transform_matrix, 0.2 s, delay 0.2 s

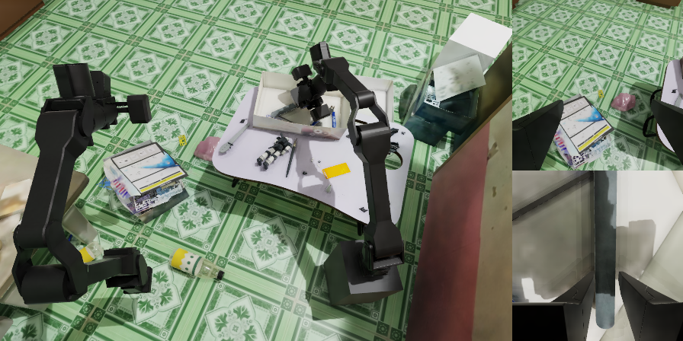R 565 -201 33, 34 25 -91, 84 35 41, 23. L 357 306 289, 77 -3 -64, -2 -100 1, 86. Camera -177 6 873, 49 -3 -87, -7 -100 -1
right matrix: -0.419 0.841 0.342 0.565 0.904 0.350 0.247 -0.201 0.087 0.413 -0.907 0.033; gripper: 0.023
left matrix: 0.642 -0.025 0.767 0.357 -0.007 -1.000 -0.027 0.306 0.767 0.012 -0.642 0.289; gripper: 0.086

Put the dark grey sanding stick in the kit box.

right matrix: -0.420 0.841 0.342 0.565 0.904 0.351 0.245 -0.201 0.086 0.412 -0.907 0.042; gripper: 0.032
left matrix: 0.641 -0.024 0.767 0.357 -0.006 -1.000 -0.026 0.306 0.767 0.012 -0.641 0.289
